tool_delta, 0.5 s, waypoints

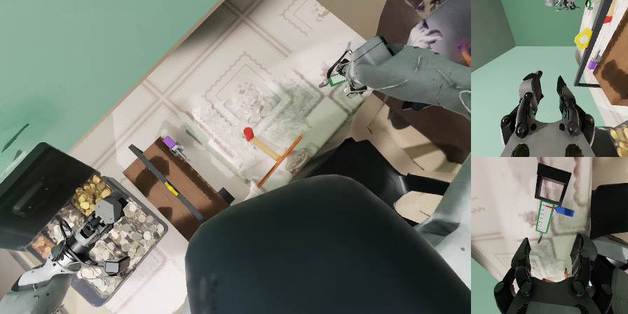R 346 971 396, 7 97 22, 59 14 -79, 82. L -277 786 12, 69 -10 71, 6 100 7, 27. Camera 1054, 0 99 16, 100 0 0

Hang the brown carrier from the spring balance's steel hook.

R594500549488510529500 L500500500500500500499
